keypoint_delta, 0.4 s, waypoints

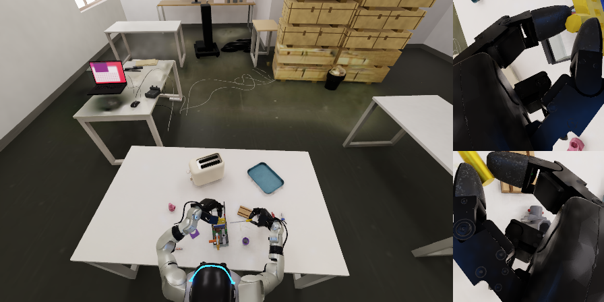R 133 999 386, -85 51 -12, -10 6 99, 11, tips 6 77 128, 5 96 125, -40 44 61. L -46 918 368, 43 84 -34, -61 -1 -79, 11, tips -1 -78 128, -1 -93 130, -41 -42 56. Camera 1088, 0 74 67, 100 0 0

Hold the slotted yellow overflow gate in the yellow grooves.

R500499499500501512502500489t500500500i500500500 L500512500507500509493500491i500500500
